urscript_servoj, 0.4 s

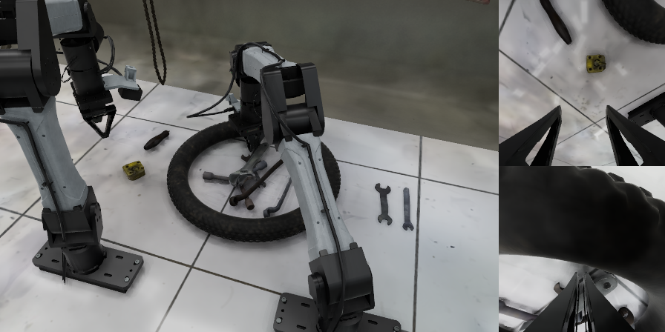R joints 32 152 139 -78 0 -10, 428 33 14, -2 0 -100, 67 -74 -1, 10. L joints 21 92 75 -73 0 66, 260 333 136, -1 0 -100, -71 -71 0, 64. Camera -339 -181 641, 72 21 -66, 28 -96 0
servoj([0.5513, 2.6545, 2.4311, -1.3594, -0.0086, -0.1821]) # right
rq_move(230) # right
servoj([0.3698, 1.6068, 1.3080, -1.2803, -0.0039, 1.1594]) # left
rq_move(89) # left

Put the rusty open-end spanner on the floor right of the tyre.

servoj([0.5443, 2.5384, 2.2836, -1.3302, -0.0105, -0.1876]) # right
rq_move(183) # right
rq_move(90) # left
